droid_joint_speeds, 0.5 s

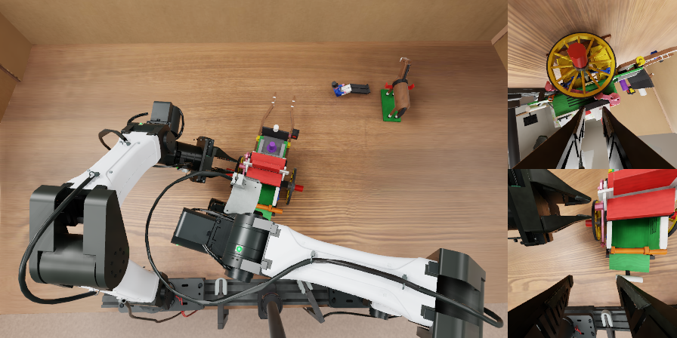R joints 74 95 76 -54 24 86, 173 77 168, 46 13 -88, -23 -94 -26, 61. L joints -6 102 60 -45 59 -73, 293 78 129, -4 -86 -51, 92 -24 32, 25. Camera 59 26 791, 32 0 -95, -2 -100 0

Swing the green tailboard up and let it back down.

[0.00, 0.00, 0.00, 0.00, 0.00, 0.00, 0.33, -0.01, -0.01, -0.01, 0.02, 0.00, -0.03, 0.72]
